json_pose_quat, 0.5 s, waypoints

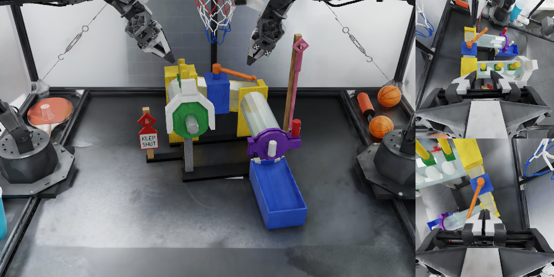R 182 -88 239, 9 43 -90, 98 -19 1, 0. L 126 109 277, -5 -65 -75, -97 -15 20, 37. Camera -830 7 729, 81 1 -59, 1 -100 0
{"right": {"position": [0.182, -0.088, 0.239], "rotation": [0.141, -0.752, -0.619, -0.178], "gripper": 0.000}, "left": {"position": [0.126, 0.109, 0.277], "rotation": [0.290, 0.731, -0.585, 0.196], "gripper": 0.037}}

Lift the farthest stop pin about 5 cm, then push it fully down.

{"right": {"position": [0.128, -0.057, 0.235], "rotation": [0.140, -0.755, -0.618, -0.167]}, "left": {"position": [0.126, 0.110, 0.277], "gripper": 0.036}}
